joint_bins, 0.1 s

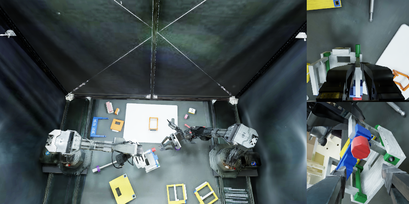R joints -33 7 50 -65 -64 87, 46 -55 148, -40 90 -19, 55 7 -83, 34. L joints -1 9 9 3 67 154, 5 57 134, 4 -8 -100, 92 40 0, 9. Camera -177 10 1254, 42 -2 -91, 2 -100 3

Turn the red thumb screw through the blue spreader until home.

128 128 128 128 128 89 137 128 128 128 128 128 128 0
